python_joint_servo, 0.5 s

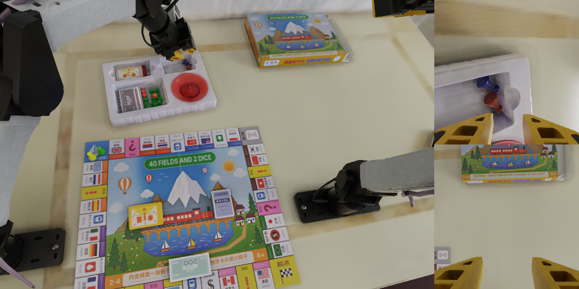R joints -13 78 97 -83 -5 -12, 279 -400 301, 46 -1 -89, -1 -100 1, 37. L joints -38 143 129 -49 13 -45, 447 -40 67, 22 -45 -86, 1 -89 46, 22. Camera -78 6 558, 43 -16 -89, -16 -98 10
right.servo_j([-0.232, 1.356, 1.701, -1.451, -0.087, -0.204])
right.gripper.move(0.037)
left.servo_j([-0.656, 2.496, 2.256, -0.854, 0.229, -0.778])
left.gripper.move(0.022)

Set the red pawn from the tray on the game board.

left.servo_j([-0.639, 2.612, 2.431, -0.987, 0.283, -0.775])
left.gripper.move(0.020)
